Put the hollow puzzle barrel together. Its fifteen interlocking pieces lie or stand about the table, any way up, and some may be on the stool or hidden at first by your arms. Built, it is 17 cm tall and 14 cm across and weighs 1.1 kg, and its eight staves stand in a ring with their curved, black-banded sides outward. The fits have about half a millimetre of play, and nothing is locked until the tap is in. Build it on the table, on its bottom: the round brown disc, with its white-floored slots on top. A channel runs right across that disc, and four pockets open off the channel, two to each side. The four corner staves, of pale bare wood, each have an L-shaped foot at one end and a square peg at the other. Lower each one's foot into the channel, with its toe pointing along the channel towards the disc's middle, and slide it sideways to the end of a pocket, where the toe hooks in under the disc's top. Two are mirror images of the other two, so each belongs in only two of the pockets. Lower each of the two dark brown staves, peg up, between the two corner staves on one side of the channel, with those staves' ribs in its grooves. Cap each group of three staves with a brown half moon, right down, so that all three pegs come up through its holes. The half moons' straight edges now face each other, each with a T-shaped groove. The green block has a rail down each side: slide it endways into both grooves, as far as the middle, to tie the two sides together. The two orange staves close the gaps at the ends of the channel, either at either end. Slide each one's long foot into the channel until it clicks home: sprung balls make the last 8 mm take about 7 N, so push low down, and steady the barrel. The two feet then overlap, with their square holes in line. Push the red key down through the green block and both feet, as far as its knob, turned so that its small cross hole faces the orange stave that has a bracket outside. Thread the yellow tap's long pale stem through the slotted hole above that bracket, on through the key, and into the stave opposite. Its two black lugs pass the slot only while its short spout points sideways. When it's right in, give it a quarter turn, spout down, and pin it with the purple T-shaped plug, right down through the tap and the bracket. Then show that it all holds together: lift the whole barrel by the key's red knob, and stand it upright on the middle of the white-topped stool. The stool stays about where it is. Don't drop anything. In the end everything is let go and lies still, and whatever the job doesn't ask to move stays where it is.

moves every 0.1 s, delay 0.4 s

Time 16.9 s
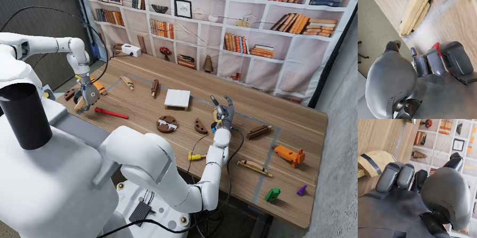C547 R552700481441497581430452447095e521677336 L366719486437571530571569485031e345609447

hold
hold
hold
hold
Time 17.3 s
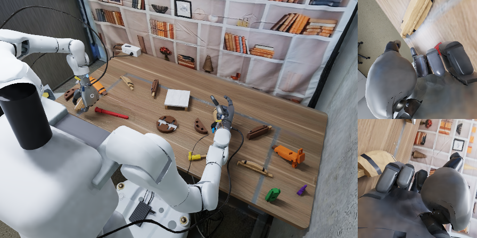C547 R552700481441497581430452447095e521677336 L365719486436570531569571485031e346607448

L494508502502500499500
L488515504504500499500
L490512500
L491511499
L492512503501500500500e502496502
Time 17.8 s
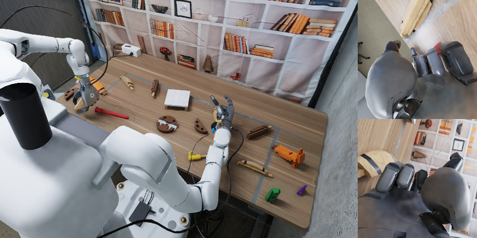C547 R552700481441497581430452447095e521677336 L365719487436570533570570486031e345607447

L491511502e503495502
L491507503
L493505505
L494505504
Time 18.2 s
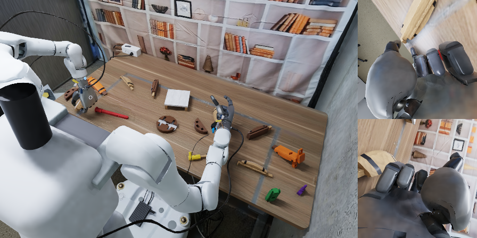C547 R552700481441497581430452447095e521677336 L361724488437569534570570488031e344608446

L495506502
L495506502
L495506502e505495504
L495505502e506494504
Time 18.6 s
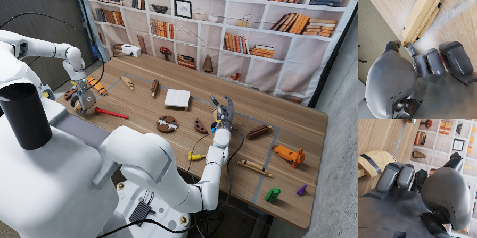C547 R552700481441497581430452447095e521677336 L358727489436569535570570489031e345607447

L495501503501500501468
L498500503501500500468
L500500501500500500492
L500500500500500500492
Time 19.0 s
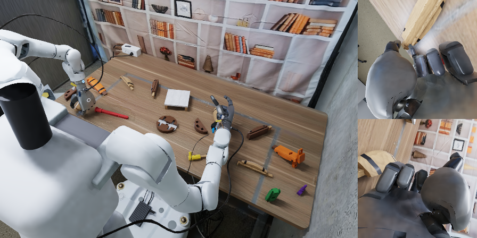C547 R552700481441497581430452447095e521677336 L357729489436569534570570488031e346607447

L500500500500500500492
hold
hold
hold
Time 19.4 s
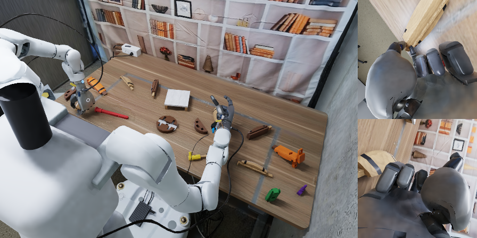C547 R552700481441497581430452447095e521677336 L356729490436569535570571489010e346606448

hold
L500496501
L501493502
L501489503
L501487503
L502486503
L502486503
L502491503e502490501
L501495502e503492501
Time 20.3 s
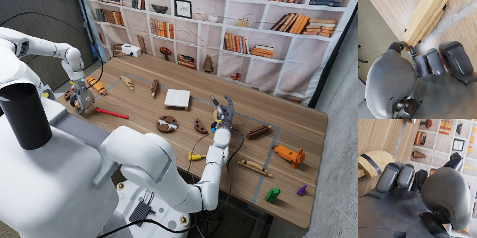C547 R552700481441497581430452447095e521677336 L356726491436569535570571488010e346605448

L499497502
L500499502
hold
hold
